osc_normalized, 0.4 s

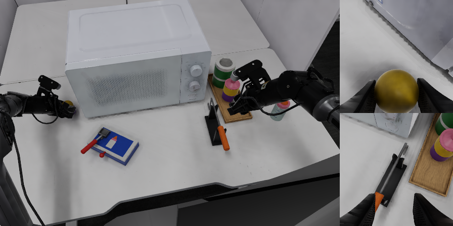R 288 -253 202, 50 21 -84, 37 -93 0, 40. L 511 291 35, 47 -42 -77, -66 -75 1, 42. Camera -142 37 796, 58 -12 -80, -19 -98 0

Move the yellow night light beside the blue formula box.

[0.000, 0.000, 0.000, 0.000, 0.000, 0.000, 0.19, -0.428, -0.072, 0.330, 0.002, 0.002, -0.016, 0.26]
